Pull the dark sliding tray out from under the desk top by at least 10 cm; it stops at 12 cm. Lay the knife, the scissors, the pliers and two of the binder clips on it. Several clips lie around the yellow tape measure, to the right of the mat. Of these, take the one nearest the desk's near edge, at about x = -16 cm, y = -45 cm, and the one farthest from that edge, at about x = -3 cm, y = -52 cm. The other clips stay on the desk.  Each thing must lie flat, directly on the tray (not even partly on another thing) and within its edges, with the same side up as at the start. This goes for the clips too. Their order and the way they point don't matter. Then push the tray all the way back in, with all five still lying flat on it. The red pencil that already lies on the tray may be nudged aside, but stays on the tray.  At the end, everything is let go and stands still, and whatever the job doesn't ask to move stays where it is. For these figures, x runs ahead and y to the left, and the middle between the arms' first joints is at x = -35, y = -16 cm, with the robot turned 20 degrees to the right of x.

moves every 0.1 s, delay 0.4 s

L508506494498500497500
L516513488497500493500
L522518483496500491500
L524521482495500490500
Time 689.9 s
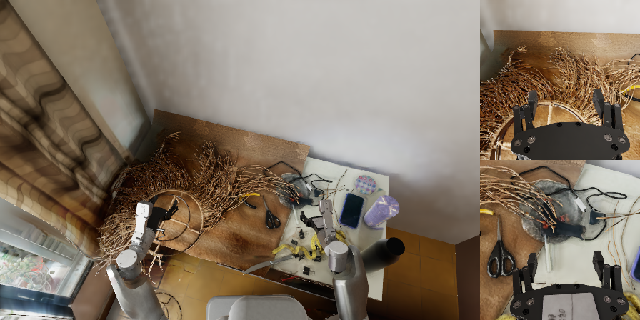C561 R565789353490560579599502512070e586778229 L424757355524530593597498476070e435779231

L526521481495501490500
L526521481495501490500
L525520481495500490500e516495473
L526520481495500490500e513493471
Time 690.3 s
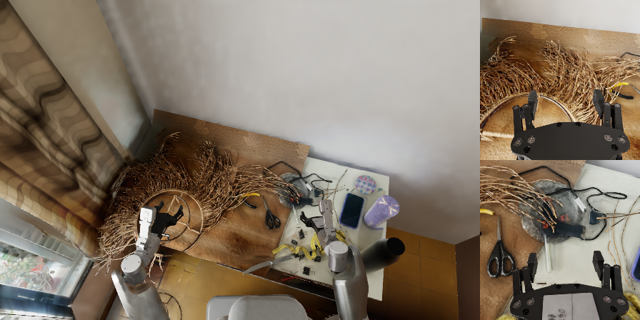C561 R565789353490560579599502512070e586778229 L431763349527532591596486476070e441780225

L526523480495501490500
L526522480495501490500
L525521480495501490500
L525520480496500489500e508487471
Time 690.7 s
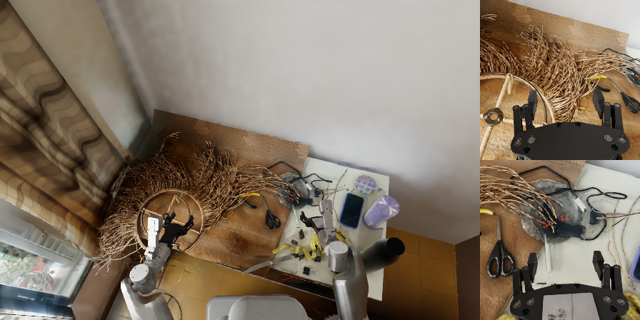C561 R565789353490560579599502512070e586778229 L440771341532534588593471477070e449778216

L523522480495499489500e505485468
L522527478493499491500
L521525479494498490500
L520525479495498489500e509483475
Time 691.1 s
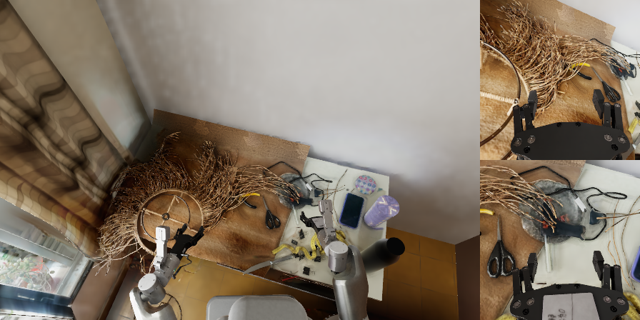C561 R565789353490560579599502512070e586778229 L450778334538534586587456479070e456774206

L517528479494497489500e503482474
L514532477493496490500
L512531478494495489500
L511531478494495488500e503483482
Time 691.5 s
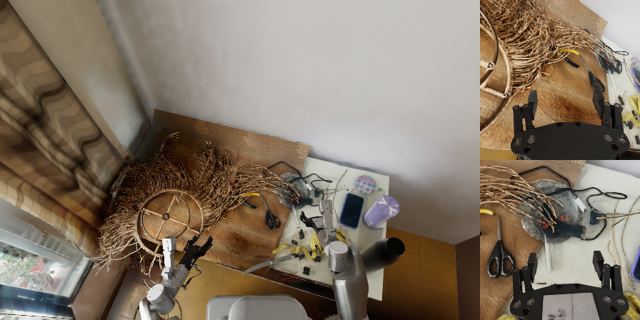C561 R565789353490560579599502512070e586778229 L458787325540535585581443485070e460768196

L508532479494494489500e497484482
L506534477493494490500
L504534478493493489500
L503533479494492489500e499489490
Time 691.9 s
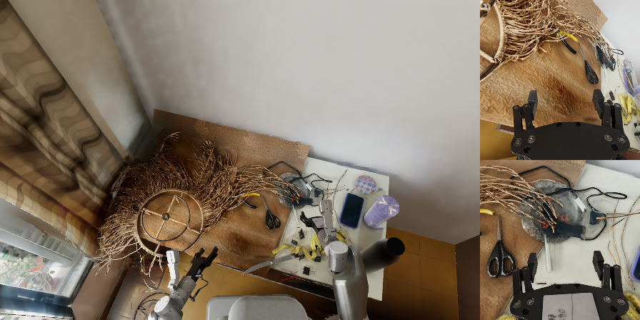C561 R565789353490560579599502512070e586778229 L462799317540535585572430495070e463762189

L501533480494492490500e492491490
L503536479493494490500
L502536484494493490500
L502536488495492489500
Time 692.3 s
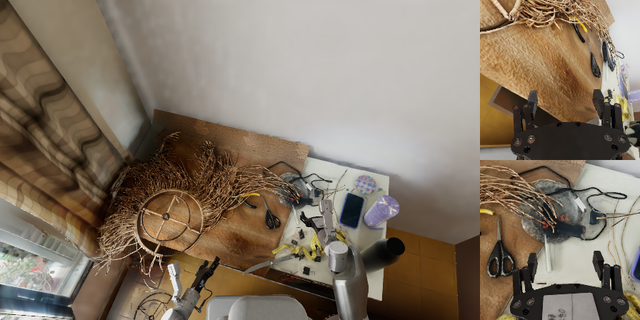C561 R565789353490560579599502512070e586778229 L463811310536536586560421508070e464757184

L502536493495492489500e489506503
L502536496495492490500e483509504
L505538499495494491500
L506537504496494491500
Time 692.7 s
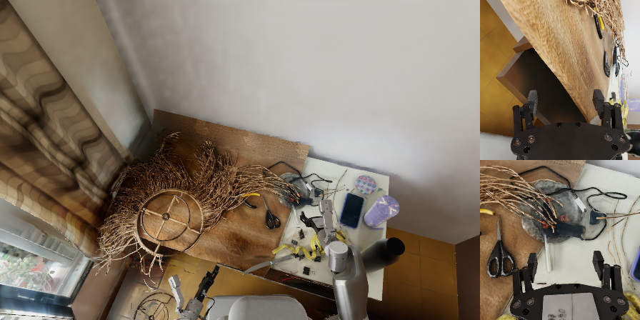C561 R565789353490560579599502512070e586778229 L463825303533539586547414521070e463757183

L505535510497494491500e490518518
L504532512497494492500e485518518
L504521507498498496500
L504517507498498496500
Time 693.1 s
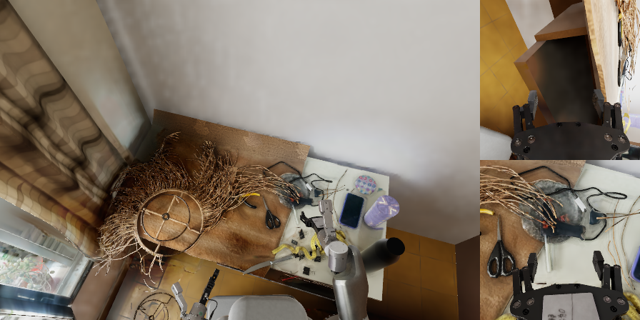C561 R565789353490560579599502512070e586778229 L464840302530541586532411531070e460761187

L502518508498497495500
L503518508498497495500e483510512
L502514506499498497500e478508508
L504513502499500498500
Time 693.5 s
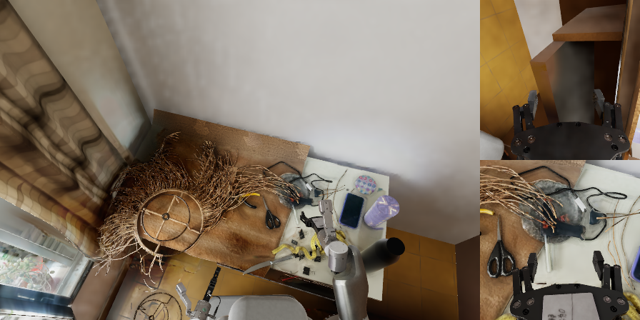C561 R565789353490560579599502512070e586778229 L465849306528541587523410536070e456766193

L503510503
L502508504499499498500e487504506
L502507504e484503505
L503508501499500499500
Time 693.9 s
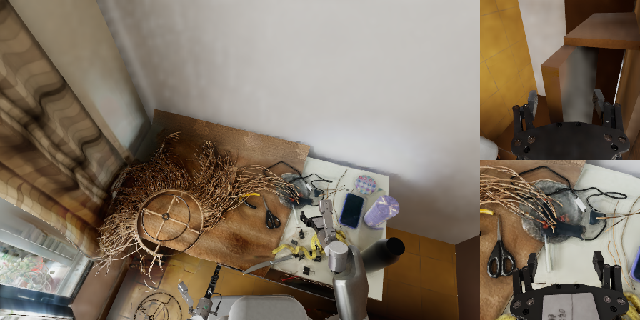C561 R565789353490560579599502512070e586778229 L466855308527542587516409539070e452769196

L502507502
L501506503500499498500
L501504502e488502504
L502502501e488501502
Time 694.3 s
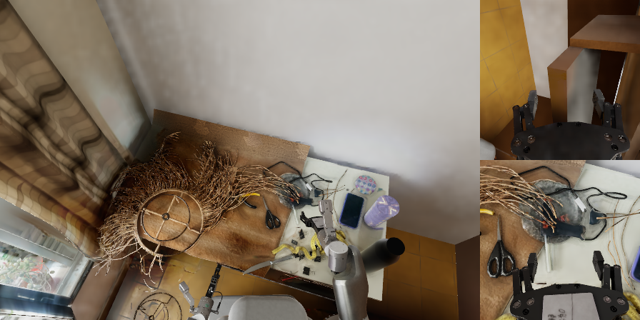C561 R565789353490560579599502512070e586778229 L466858309526542587514409540070e449771199

L502501499
hold
hold
hold
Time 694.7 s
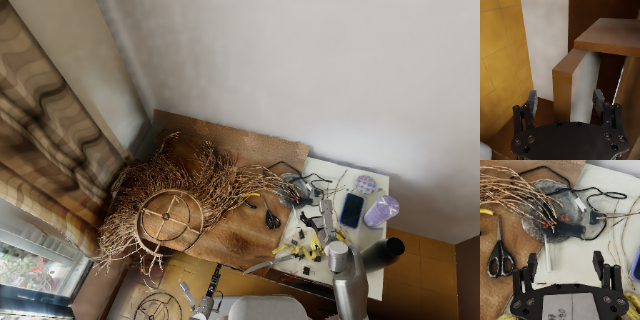C561 R565789353490560579599502512070e586778229 L466860310526542587512409540070e447772201

hold
L502503507
L504506514
L505505517
L505505515
L504504512e492505512
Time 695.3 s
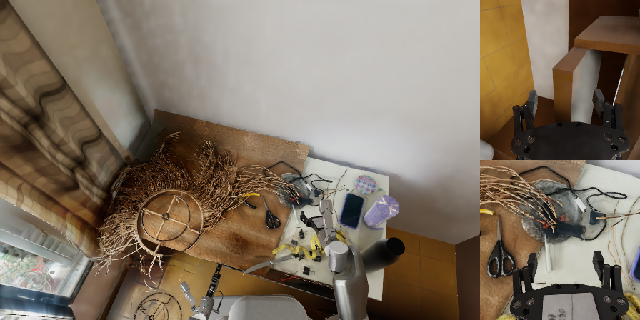C561 R565789353490560579599502512070e586778229 L467861310526542587512409541070e446772202

L503503510e490504510
L503502505
L502502505
L502502506
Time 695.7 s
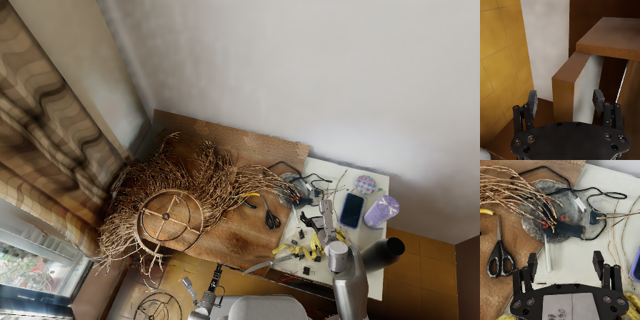C561 R565789353490560579599502512070e586778229 L468863316525542587511409540070e447775206

L502502507
L503502507e493502507
L502502506e492502507
L502501503500501501460
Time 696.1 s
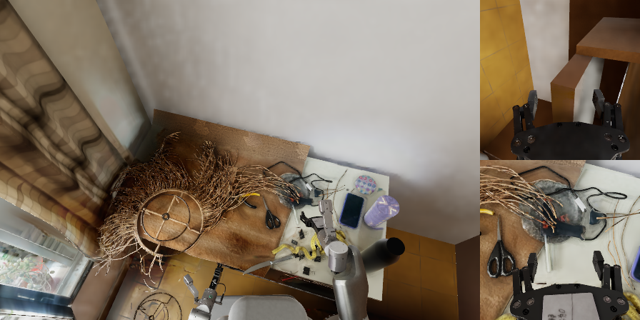C561 R565789353490560579599502512070e586778229 L469863318526542587512409540070e444776209

L501501501500500500460
L501500500500500500460
L501500500500500500461
L500501500499500500462
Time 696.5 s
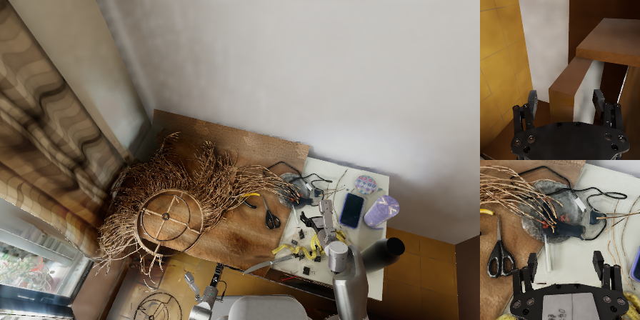C561 R565789353490560579599502512070e586778229 L470864320526542587512409540059e443776211

L500501500499500500462
L500501500500500500462
L500501500
L500501500
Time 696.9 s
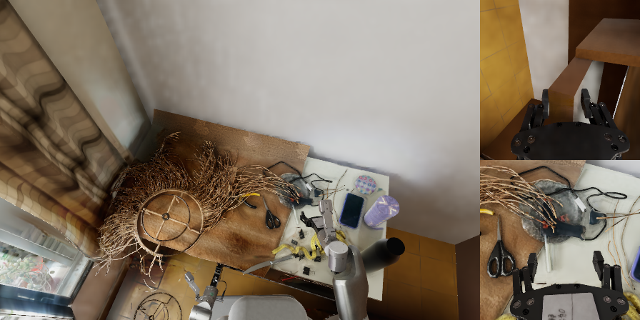C561 R565789353490560579599502512070e586778229 L470864320526542587512409540039e443776211

L500501500
L500501500
L498501489
L495501479
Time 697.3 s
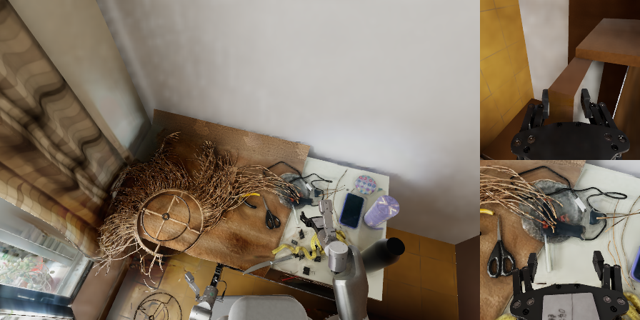C561 R565789353490560579599502512070e586778229 L470864320526542587512409540039e443776211

L493501469
L492501467
L492501465
L492501467
L495501478
